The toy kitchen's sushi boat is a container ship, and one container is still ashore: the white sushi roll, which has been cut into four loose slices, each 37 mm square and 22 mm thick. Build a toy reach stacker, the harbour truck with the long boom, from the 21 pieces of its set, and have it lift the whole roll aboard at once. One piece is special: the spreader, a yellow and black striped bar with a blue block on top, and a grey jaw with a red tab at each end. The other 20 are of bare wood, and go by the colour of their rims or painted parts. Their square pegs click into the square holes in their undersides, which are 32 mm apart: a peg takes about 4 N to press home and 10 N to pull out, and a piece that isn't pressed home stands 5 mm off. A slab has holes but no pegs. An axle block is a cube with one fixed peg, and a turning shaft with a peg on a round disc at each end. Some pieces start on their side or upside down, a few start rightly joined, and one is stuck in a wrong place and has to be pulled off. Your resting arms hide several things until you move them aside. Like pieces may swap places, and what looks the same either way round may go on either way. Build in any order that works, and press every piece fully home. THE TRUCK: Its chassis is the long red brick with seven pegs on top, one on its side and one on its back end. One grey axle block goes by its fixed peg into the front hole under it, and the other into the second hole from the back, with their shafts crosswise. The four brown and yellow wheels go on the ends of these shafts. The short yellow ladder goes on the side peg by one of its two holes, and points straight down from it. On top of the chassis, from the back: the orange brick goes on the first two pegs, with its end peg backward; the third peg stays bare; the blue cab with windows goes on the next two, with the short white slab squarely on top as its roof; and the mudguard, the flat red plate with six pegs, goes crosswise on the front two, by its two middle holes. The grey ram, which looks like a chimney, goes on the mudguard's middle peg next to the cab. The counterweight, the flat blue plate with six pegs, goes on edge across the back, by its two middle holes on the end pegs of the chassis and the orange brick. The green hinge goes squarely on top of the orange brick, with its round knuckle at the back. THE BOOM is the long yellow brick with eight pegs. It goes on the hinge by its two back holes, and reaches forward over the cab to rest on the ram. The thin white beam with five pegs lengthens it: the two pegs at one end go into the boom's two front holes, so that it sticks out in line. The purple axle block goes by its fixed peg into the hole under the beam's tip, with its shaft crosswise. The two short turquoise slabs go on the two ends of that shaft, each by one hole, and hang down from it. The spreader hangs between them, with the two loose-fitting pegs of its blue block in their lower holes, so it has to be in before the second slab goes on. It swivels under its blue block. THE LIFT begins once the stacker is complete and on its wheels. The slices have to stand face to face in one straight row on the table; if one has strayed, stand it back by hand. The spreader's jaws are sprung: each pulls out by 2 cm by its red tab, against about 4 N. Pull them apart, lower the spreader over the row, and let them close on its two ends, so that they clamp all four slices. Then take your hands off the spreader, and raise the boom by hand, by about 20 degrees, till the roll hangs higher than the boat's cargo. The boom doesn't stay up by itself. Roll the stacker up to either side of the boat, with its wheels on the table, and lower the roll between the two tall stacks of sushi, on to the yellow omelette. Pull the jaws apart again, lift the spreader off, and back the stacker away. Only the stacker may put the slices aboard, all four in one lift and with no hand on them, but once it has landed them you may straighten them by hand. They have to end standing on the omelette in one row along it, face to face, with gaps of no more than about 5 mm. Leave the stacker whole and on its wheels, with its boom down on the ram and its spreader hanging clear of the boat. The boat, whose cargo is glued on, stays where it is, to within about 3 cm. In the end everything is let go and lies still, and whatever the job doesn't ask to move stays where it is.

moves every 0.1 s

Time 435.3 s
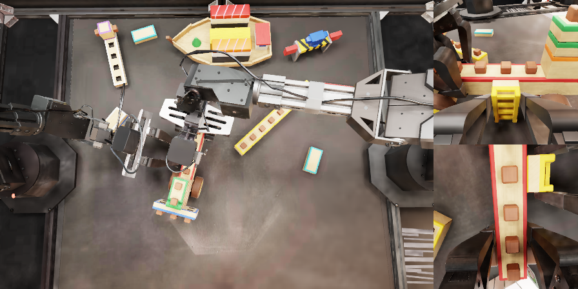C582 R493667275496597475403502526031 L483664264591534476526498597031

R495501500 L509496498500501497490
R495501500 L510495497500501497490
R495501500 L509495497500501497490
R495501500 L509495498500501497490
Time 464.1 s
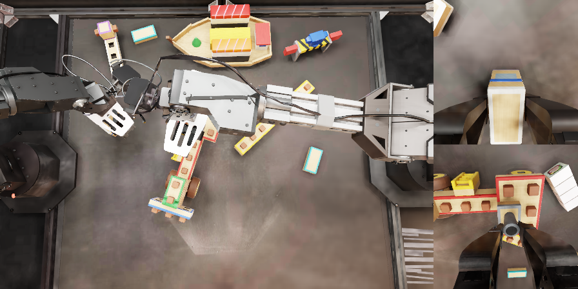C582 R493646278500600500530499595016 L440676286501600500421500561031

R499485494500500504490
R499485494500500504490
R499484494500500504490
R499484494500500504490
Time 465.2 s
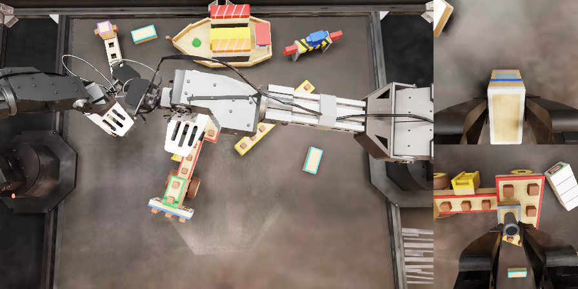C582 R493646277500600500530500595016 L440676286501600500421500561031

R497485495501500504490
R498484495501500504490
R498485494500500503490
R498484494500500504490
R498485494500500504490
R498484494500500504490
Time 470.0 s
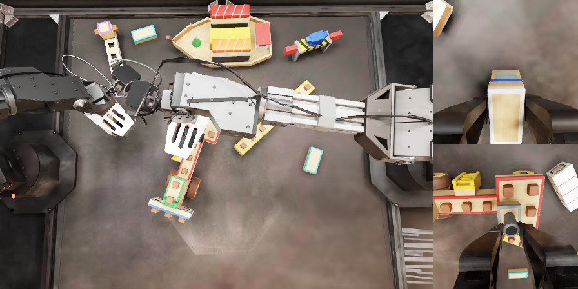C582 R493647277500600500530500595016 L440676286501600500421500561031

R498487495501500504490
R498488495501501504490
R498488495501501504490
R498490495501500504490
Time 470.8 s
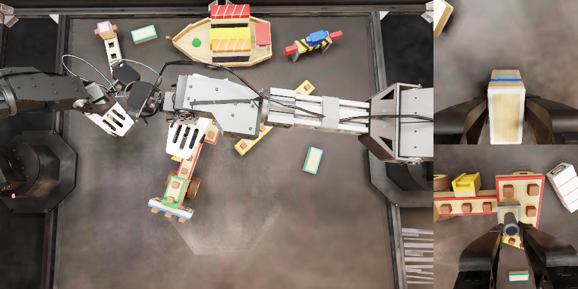C582 R493647277499600501531500595016 L440676286501600500421500561031

R498497495501501503490
R498496496
R498495495
R498493495
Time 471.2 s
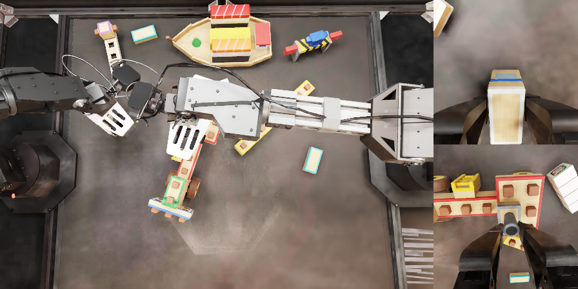C582 R493648277498600502531499595016 L440676286501600500421500561031

R498493496
R498492496
R499492496
R499492496
R499492496
R499492496
R499492496
R498492495
R498492496
R499494496
R499494496
R499496496
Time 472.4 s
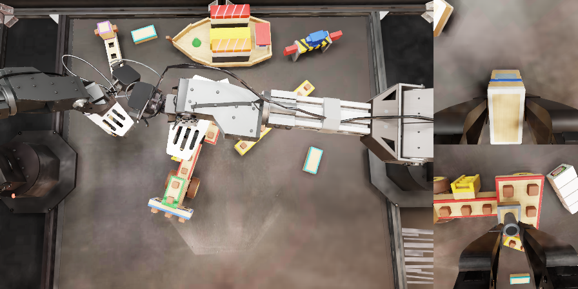C582 R493648277497600502531499595016 L440676286501600500421500561031

R499497496
R499496496
R499495496
R499496496
R499496496
R499496496
R499496496
R499496496
R499496496
R499491496
R499487496
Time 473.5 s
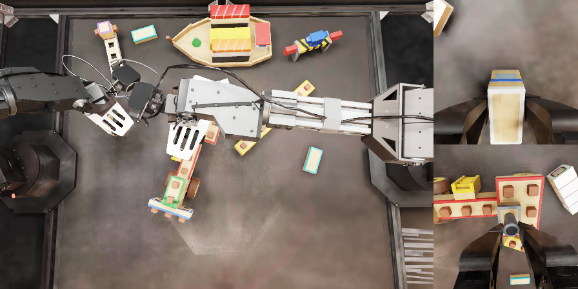C582 R493649277497600502531499595016 L440676286501600500421500561031

R499487496500500501520
R498488496500500502520
R497488496500499502516
R497489496
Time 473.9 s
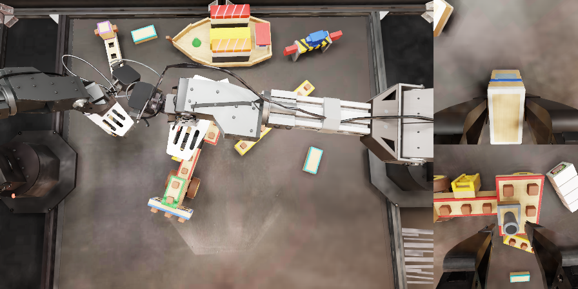C582 R493648277499600502531499595034 L440676286501600500421500561031

R497489496
R497490496
R497490496
R497490496
R497490496
R497490496
R497490496
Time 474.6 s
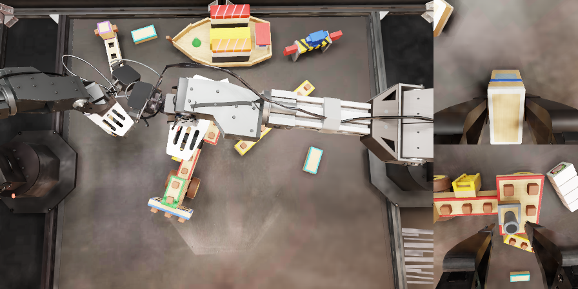C582 R493647276498600502531499595035 L440676286501600500421500561031

R497492497
R498493498
R499495500
R500496500
R500496500
R500496500
R500496500
R500496500
R500496500
R500496500
R500496500
R500496500
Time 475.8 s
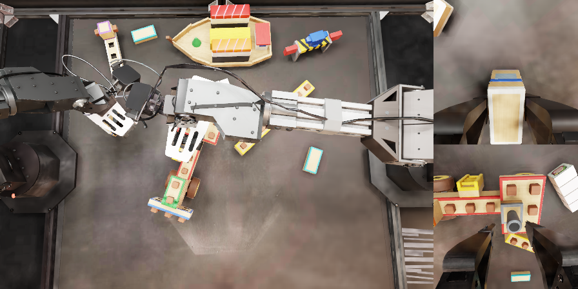C582 R493646276497600502531499595035 L440676286501600500421500561031

R500497500
R500498500
R500498500
R500498500
hold
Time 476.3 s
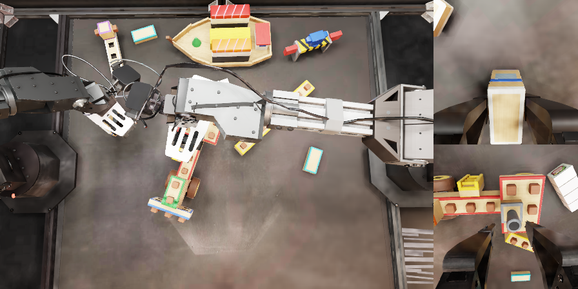C582 R493646276497600502531499595035 L440676286501600500421500561031

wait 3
L501493500
L500486500
R500493500 L502474500
R500485500 L503466500501502499490
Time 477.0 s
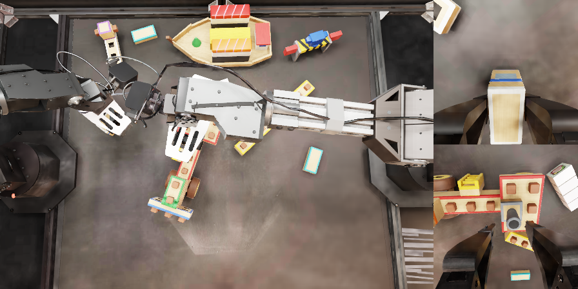C582 R493644276497600502531499595035 L439671286500600500421500561031

R502476497501502503500 L505455499501508499490
R503472494502503506500 L506447497501512499490
R505479488503504509500 L506447496500514499490
R508491485504505510500 L505451496500514499490
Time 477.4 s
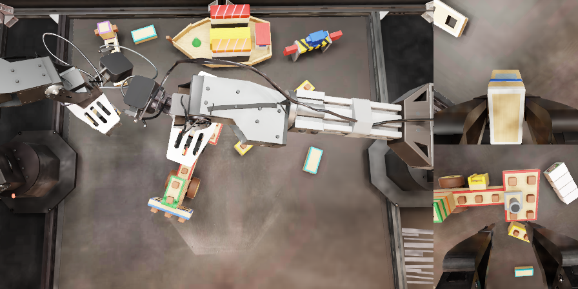C582 R494635273489599504534500594035 L440655285500600500429500570031

R508499486504504509500 L505461496500511499490
R509503485505506511500 L505463496501510499490
R510505483506508514500 L505462496501510499490
R510505482508508516500 L505465497500508499490
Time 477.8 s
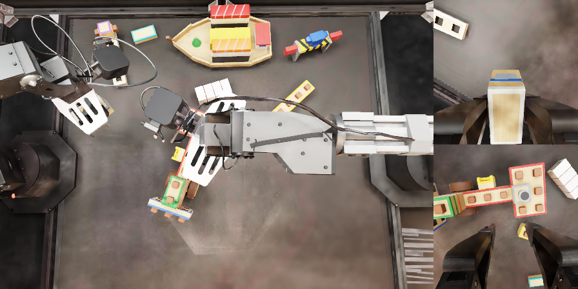C582 R497634267473596512543501590035 L441642284500600500438500578031

R510507481509507516500 L505470498500506499490
R509509484510507515500 L510482496500502499490
R509510485511507515500 L517492493501499499490
R509511486511507514500 L526498488501495499490
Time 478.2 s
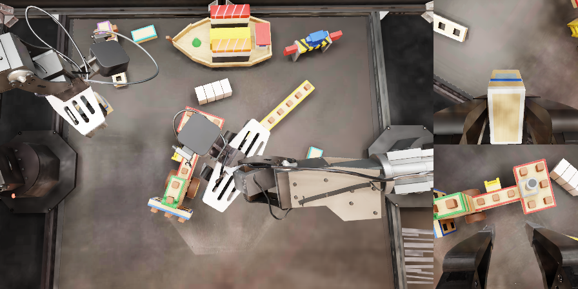C582 R501634260456586525552502585035 L444637283501600501438500578031

R509511487511506513500 L534501485500493500490
R508511489511505511500 L539503483500490500490
R507511491510505509500 L541503483500488499490
R505510494509503506500 L535503485500490499490
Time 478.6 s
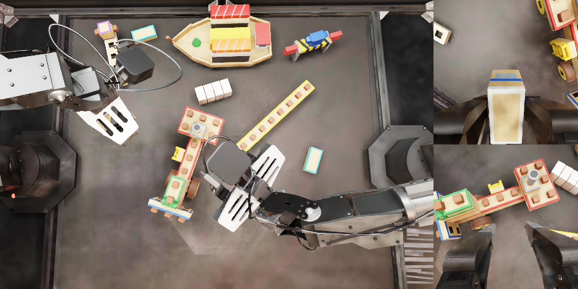C582 R503635255445575536558503581035 L456638278500600500427500569031

R506510493509504506500 L536502485500489499490
R507511491510505507500 L538503484500486500490
R506510492509504506500 L531502486500489499490
R506512491511503506500 L532502485500489499490
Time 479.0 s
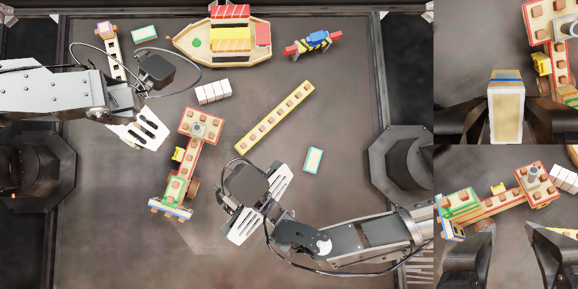C582 R505635251440566545563505578035 L467640273500600500417500555031

R508516491512505506500 L536503484500487499490
R507517491511504504500 L532502485500489499490
R505523492511504503500 L533503484501491499490
R504528495510504503500 L534504485501490499490
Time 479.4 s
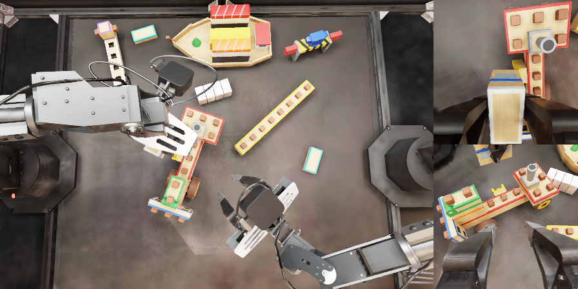C582 R508637247437556554567505574035 L478641269500600500409500542031

R504529497510504503500 L534505484500491499490
R503523499508502501500 L523502489500495499490
R500522504506501498500 L516506492500497499490
R498523507504501497500 L514509493501497499490
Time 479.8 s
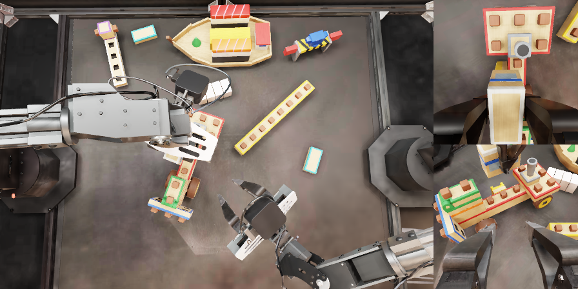C582 R508641246436551558568504573035 L485644266500600500406500534031

R497524509504501497500 L513510493
R498523510503501497500 L512508493501499499490
R499520510503501497500 L508503495
R500516510503502497500 L505503497
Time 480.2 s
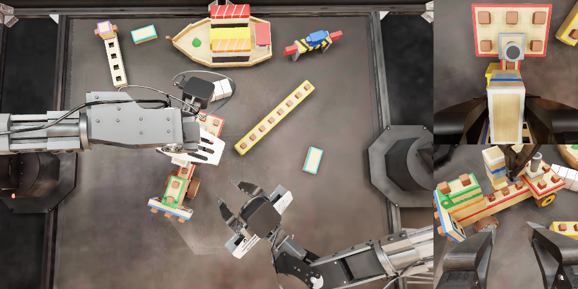C582 R507644245435551557568504574035 L488648265500600500405500532031

R501514510503502497500 L504504498
R501513509503501498500 L503505498
R501513509503502498500 L501507498
R501513509503502497500 L499509498
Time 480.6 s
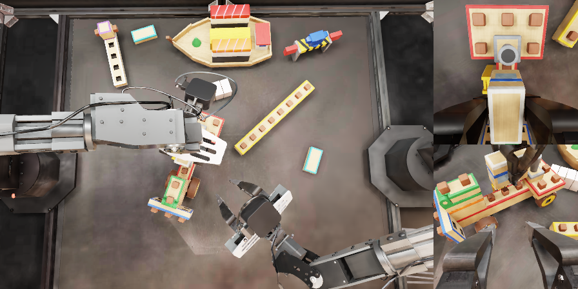C582 R507644245435550557568504574035 L489650265501600500405501532031

R501513509503501497500 L499507498
R501513509503501497500 L499504498
R501513509503502497500 L499502498
R501513509503502497500 L499500498
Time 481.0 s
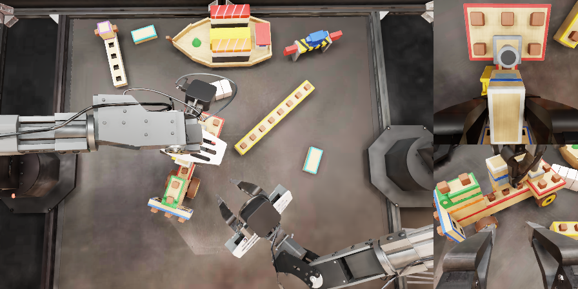C582 R507645245435551557568504574035 L489651265501600500405501532031

R501513509503502497500 L499500498
R501513509503502497500 L499500498
R501513509503502497500 L499500498
R501513509503502497500 L499500498
R501513509503502497500
R501513509503502497500
R501513509503502497500
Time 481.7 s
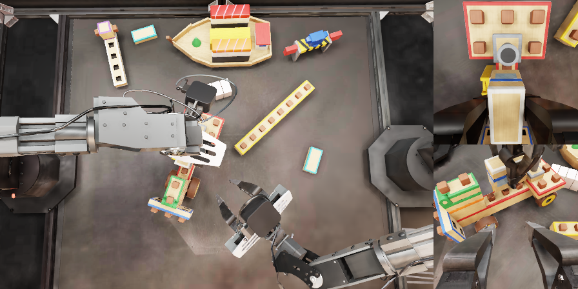C582 R507645245435551557568504574035 L489651264501600501405500532031

R501513509503502497500
R501513509503502497500
R501513509503502497500
R501513509503502497500
R500509507503501498500
R501505505
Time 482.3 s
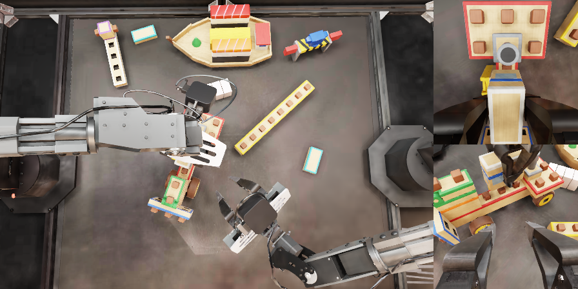C582 R507647247437551559569501573035 L489651264501600501405500532031

R501502503
R501502502
R501502501
R501502501
R501502501
R501502501
R500502501
R501502501
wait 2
L500501501
L501502502
L502503502
L502503503
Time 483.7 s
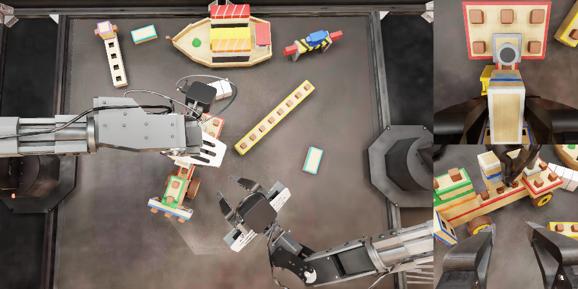C582 R507648248437550559569500573035 L489652264501600501405501533031

L502504504500499501490
L502505505
L502506506
L503506506501499501490
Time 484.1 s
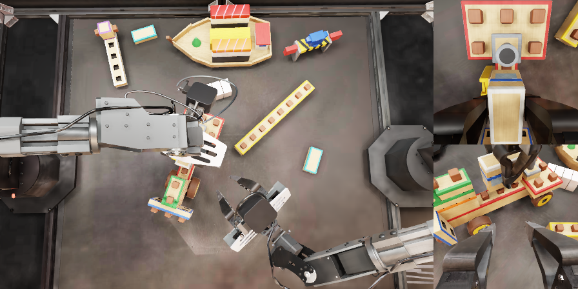C582 R507648248437550559569500573035 L489652264500600501405500533031

L503505507
L503505507
L503504506
L504503505
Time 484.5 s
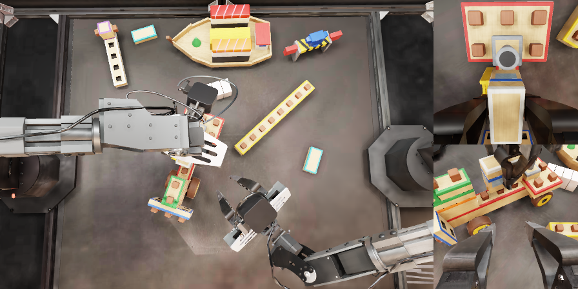C582 R507648248437550559569500573035 L489653265500600502406499533031

L503503505
L503502506
L503502505
L503502505
L503502505
L503502505
L503501504
L502500502
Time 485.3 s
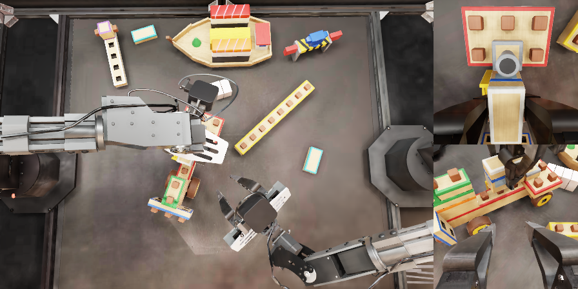C582 R507648248437550559569500573035 L489654266499600502405499532031

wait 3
L501501501
L501502501
L501502501
L500503501
